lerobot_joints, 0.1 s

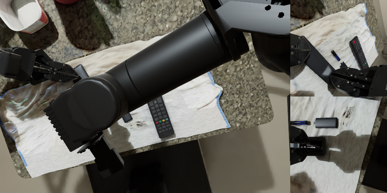R joints -78 -18 112 -116 28 -2 74, 218 47 36, 0 0 -100, -30 95 0, 10. L joints -59 49 -94 -82 26 -18 -58, 328 88 29, -34 -69 -63, -89 46 -2, 2. Camera 254 -94 717, -4 1 -100, -23 -97 0
{"right_j1.pos": -78.0, "right_j2.pos": -18.2, "right_j3.pos": 111.5, "right_j4.pos": -115.9, "right_j5.pos": 27.6, "right_j6.pos": -2.0, "right_j7.pos": 74.0, "right_grip.pos": 9, "left_j1.pos": -59.3, "left_j2.pos": 49.1, "left_j3.pos": -94.0, "left_j4.pos": -82.2, "left_j5.pos": 25.8, "left_j6.pos": -18.1, "left_j7.pos": -58.5, "left_grip.pos": 2}

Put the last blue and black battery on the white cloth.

{"right_j1.pos": -79.1, "right_j2.pos": -19.0, "right_j3.pos": 110.3, "right_j4.pos": -117.8, "right_j5.pos": 26.1, "right_j6.pos": -1.9, "right_j7.pos": 75.4, "right_grip.pos": 4, "left_j1.pos": -59.2, "left_j2.pos": 49.2, "left_j3.pos": -94.6, "left_j4.pos": -82.2, "left_j5.pos": 25.1, "left_j6.pos": -17.1, "left_j7.pos": -58.6, "left_grip.pos": 2}
